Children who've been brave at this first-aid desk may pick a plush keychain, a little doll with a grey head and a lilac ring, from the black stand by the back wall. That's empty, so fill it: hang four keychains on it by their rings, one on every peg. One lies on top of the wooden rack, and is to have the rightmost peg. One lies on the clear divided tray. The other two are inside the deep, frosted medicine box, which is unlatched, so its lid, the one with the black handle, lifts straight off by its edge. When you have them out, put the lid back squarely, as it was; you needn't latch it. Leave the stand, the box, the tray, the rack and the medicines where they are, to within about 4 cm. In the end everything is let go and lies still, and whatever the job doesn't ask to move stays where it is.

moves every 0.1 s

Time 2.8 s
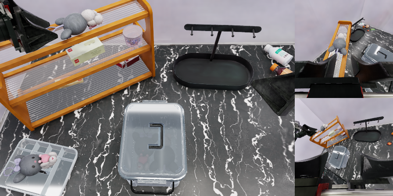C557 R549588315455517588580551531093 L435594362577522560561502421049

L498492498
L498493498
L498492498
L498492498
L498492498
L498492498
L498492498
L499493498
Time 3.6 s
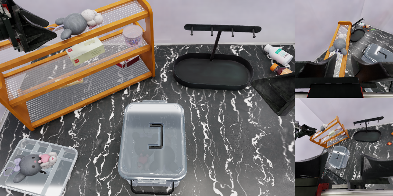C557 R549588315455517588580551531093 L435593362577522560561503421049

L499495499
L499496499
L499496499
L499496499
L499496499
L499496499
L499497499
L499498499
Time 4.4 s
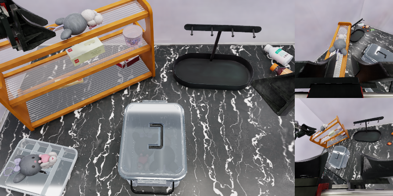C557 R549588315455517588580551531093 L435592361577521560560503420049

hold
hold
hold
hold
L497505507
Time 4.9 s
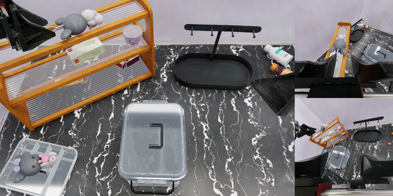C557 R549588315455517588580551531093 L435592361578521559560503420049

L493509514
L494509514
L493510515
L494506513
